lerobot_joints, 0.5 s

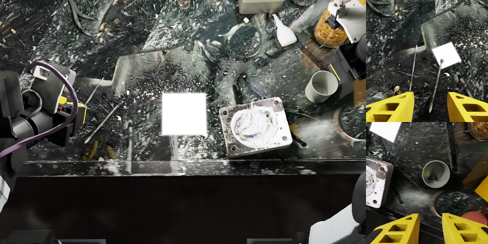R joints -14 100 95 -77 -6 -43, 341 -321 195, 17 6 -98, 48 -88 3, 22. L joints 1 58 39 -32 19 16, 278 201 155, 60 -32 -73, -39 -92 7, 30. Camera 8 -9 861, 32 -1 -95, 0 -100 0
{"right_j1.pos": -14.3, "right_j2.pos": 99.6, "right_j3.pos": 94.8, "right_j4.pos": -76.5, "right_j5.pos": -5.8, "right_j6.pos": -42.8, "right_grip.pos": 23, "left_j1.pos": 0.9, "left_j2.pos": 58.1, "left_j3.pos": 39.4, "left_j4.pos": -32.1, "left_j5.pos": 19.1, "left_j6.pos": 15.5, "left_grip.pos": 32}

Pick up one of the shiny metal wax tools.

{"right_j1.pos": -13.7, "right_j2.pos": 112.4, "right_j3.pos": 100.4, "right_j4.pos": -77.2, "right_j5.pos": -1.0, "right_j6.pos": -56.5, "right_grip.pos": 22, "left_j1.pos": -0.9, "left_j2.pos": 66.4, "left_j3.pos": 20.5, "left_j4.pos": 7.6, "left_j5.pos": 30.4, "left_j6.pos": 20.6, "left_grip.pos": 31}
